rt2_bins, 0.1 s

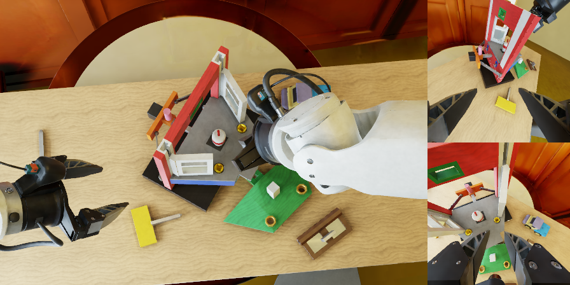R 365 -91 216, 36 21 -91, 48 -87 -1, 28. L 317 160 191, 21 -76 -61, -84 -46 29, 78. Camera 110 14 1064, 29 -4 -96, -12 -99 0

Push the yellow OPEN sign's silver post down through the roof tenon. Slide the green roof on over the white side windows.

0 113 122 117 133 118 135 146 120 128 112 125 113 116 0
